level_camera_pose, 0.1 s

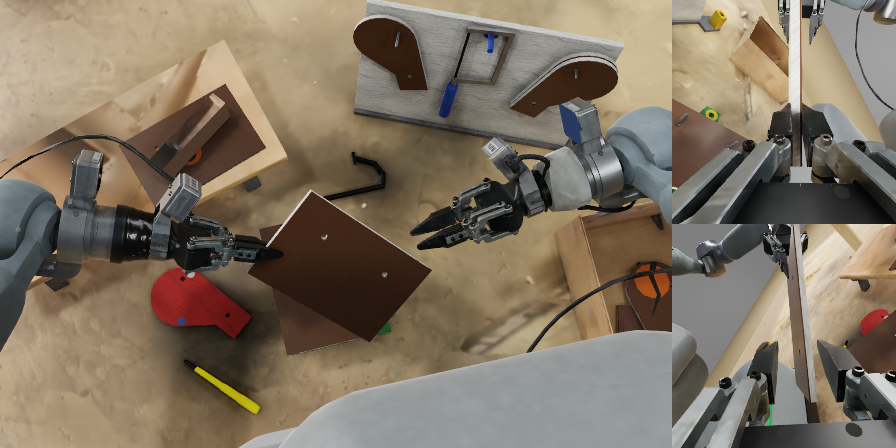R 108 849 183, -92 15 -35, -13 75 65, 35. L -75 837 162, 95 30 -6, 20 -76 -62, 8. Camera 1191, 0 97 23, 100 0 0
R527712296408515465487575565035 L481709290595530494520424438008

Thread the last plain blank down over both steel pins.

R520715296409509460480576562034 L481709290595530494520424438000
